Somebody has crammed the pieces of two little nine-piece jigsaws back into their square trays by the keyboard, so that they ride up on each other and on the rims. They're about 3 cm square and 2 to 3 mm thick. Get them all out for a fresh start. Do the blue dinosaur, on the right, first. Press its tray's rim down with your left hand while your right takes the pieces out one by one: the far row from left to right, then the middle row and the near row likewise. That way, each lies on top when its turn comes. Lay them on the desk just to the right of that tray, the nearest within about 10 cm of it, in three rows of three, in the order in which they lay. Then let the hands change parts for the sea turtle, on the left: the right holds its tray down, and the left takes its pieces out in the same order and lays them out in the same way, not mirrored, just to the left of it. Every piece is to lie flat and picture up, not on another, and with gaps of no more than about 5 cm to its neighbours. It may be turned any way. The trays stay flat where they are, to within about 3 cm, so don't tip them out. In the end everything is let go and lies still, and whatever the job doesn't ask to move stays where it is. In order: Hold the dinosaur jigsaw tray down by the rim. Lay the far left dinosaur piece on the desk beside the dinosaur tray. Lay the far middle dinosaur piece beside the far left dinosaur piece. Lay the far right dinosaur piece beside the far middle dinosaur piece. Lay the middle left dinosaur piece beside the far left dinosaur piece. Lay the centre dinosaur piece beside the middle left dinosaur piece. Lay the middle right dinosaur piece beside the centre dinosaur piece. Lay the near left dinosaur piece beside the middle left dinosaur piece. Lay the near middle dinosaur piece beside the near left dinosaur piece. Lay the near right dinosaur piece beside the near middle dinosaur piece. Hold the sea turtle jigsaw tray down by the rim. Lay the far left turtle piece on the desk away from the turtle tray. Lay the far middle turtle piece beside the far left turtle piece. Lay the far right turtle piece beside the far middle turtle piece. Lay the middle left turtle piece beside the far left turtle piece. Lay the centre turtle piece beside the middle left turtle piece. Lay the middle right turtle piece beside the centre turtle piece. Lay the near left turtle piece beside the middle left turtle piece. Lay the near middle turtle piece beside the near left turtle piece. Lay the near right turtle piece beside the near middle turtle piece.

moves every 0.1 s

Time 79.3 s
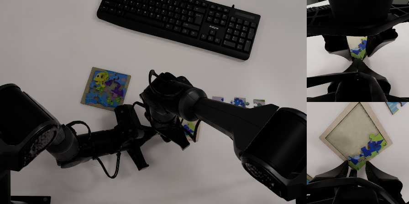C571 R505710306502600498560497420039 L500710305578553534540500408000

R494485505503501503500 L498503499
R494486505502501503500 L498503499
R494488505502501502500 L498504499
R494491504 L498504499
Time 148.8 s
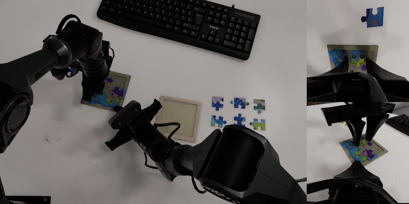C571 R474710320441550564574500568000 L462711337500600498524502597039

L500503499500501500495
L500502499500501500495
L500502499500501500495
L500502498499501501495
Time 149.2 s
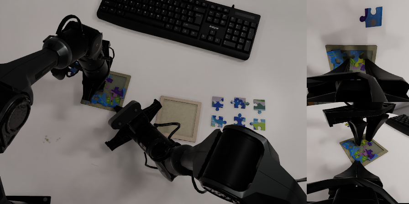C571 R474710320441550564574500568000 L462711338501600500524500597033

L500502497499501501495
L500501497499501500495
L500501498499500500495
L500501498499500500495
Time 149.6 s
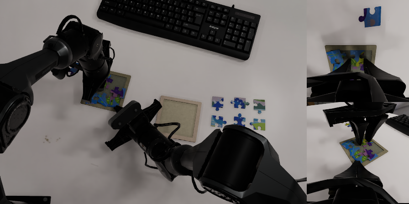C571 R474710320441550564574500568000 L462711338500600500525500597027

L499501498499500500495
L499501498499500500495
L500501498500500500495
L500495500500500500509
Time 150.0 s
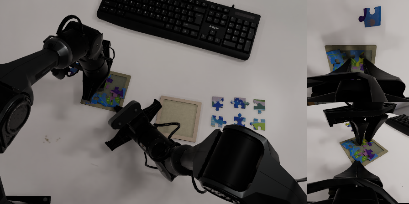C571 R474710320441550564574500568000 L462711338500600500525500597027

L501488502
L501484502
L501480502
L502482505
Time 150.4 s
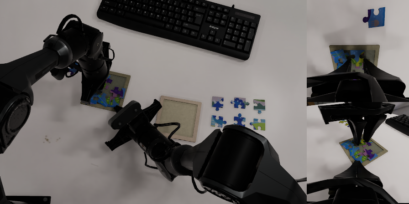C571 R474710320441550564573500568000 L461710336499600496525504597027

L503483508504499499500
L504485509504499498500
L504486509504500498500
L504486509504500498500
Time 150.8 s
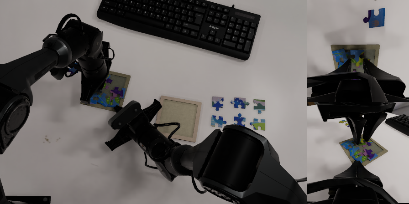C571 R474710320441550564573500568000 L461709336499600496525504597027

L503486509504500498500
L503488508504499499500
L502493505
L501497503
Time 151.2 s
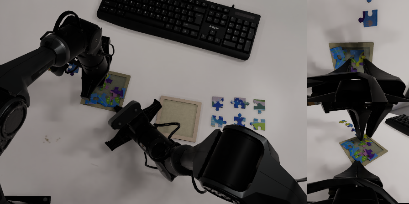C571 R474710320441550564573500568000 L462706338500600500525500597027

L500499501
hold
hold
hold
L486500500500499501500
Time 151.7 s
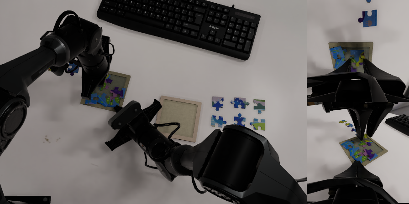C571 R474710320441550564573500568000 L462706338500600500525500597027

L472500500500498502500
L459501499500497503500
L452503498500497503500
L451504499501497503500
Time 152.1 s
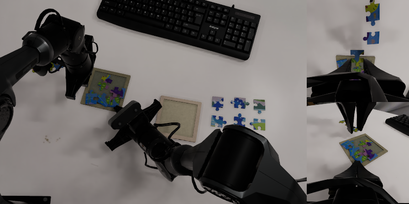C571 R474710320441550564573500568000 L451705338497600499520501598027

L466504500501498502500
L467503501502498502500
L463503501502498503500
L457503500502498503500
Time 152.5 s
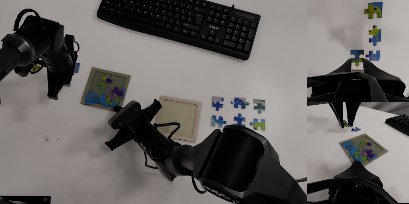C571 R474710320441550564573500568000 L439705338495600500517501599027

L466503500501498502500
L466504500501499502500
L463505500501498503500
L457506500501498503500
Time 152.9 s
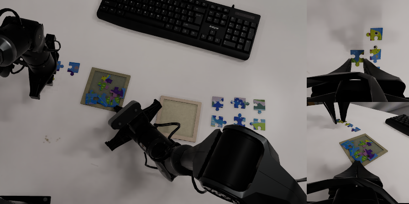C571 R474710320441550564573500568000 L428705339492600501513500599027

L467505499501498502500
L476510499
L481515500501500501500
L485519498500499501500
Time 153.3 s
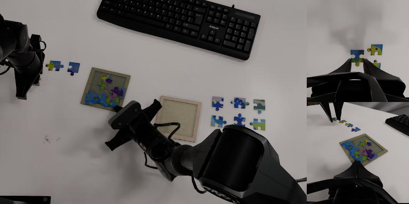C571 R474710320441550564573500568000 L419707339490600502511499599027

L487522495
L491519494
L495515495
L499507499499501500514
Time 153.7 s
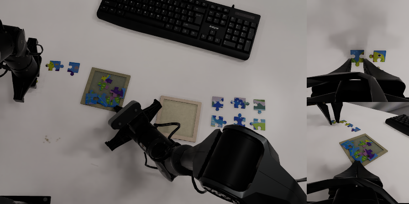C571 R474710320441550564573500568000 L417710338490599502510499599030

L503502501500502500507
L503498500
L502493501
L508488501500506499517
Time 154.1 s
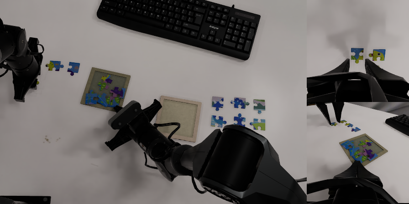C571 R474710320441550564573500568000 L418709339490599502511499599039

L515483501500511499517
L525487500499517498509
L532492499499520498500
L535498499499522497500
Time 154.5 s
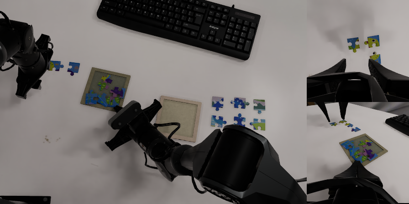C571 R474710320441550564573500568000 L425704339491600504529499596051

L535500500499523497500
L535500500499523497500
L535500500499523497500
L535501500498523497500
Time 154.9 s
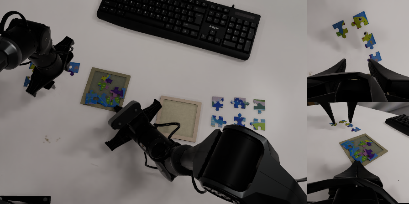C571 R474710320441550564573500568000 L436704339495600505553499585051

L535502499498523497500
L535504499497523498500
L535506498496523498500
L535506497496523498500
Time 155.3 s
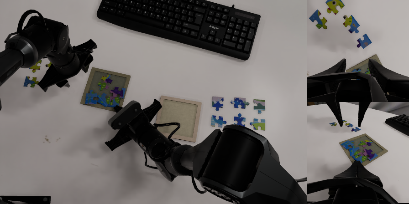C571 R474710320441550564573500568000 L448703339498600504573498568051

L534506497496523498500
L533506497497522499500
L529506498497519499500
L524506498497515499500
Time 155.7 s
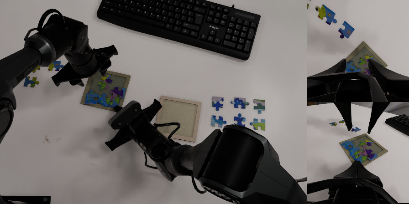C571 R474710320441550564573500568000 L458703339500600503587499549051

L519506498497513499500
L516506498497511499500
L514506498497509499500
L512505498497508499500
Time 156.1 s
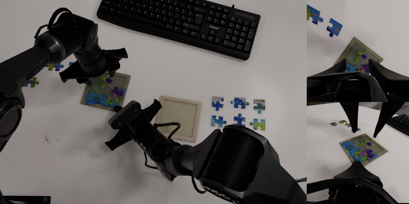C571 R474710320441550564573500568000 L463703339501600501592499539051

L508505498498505500500
L505508498499504500500
L502512498499503501500
L500514499499503502500
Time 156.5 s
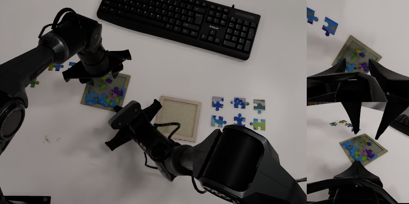C571 R474710320441550564573500568000 L464704338501600500593500536051

L499515499499503502500
L500512499
L500510500
L500509500
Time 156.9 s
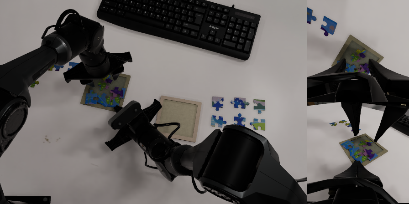C571 R474710320441550564573500568000 L464705338499600500594501535051

L500509500
L500508500
L500508500
L499507499
L499505499
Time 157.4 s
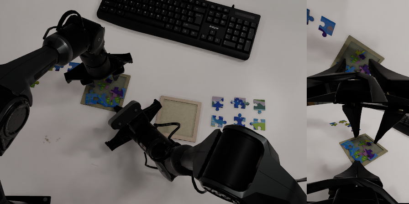C571 R474710320441550564573500568000 L464707338499600500594501534051

L499503499
hold
hold
hold
L501506501501501500500
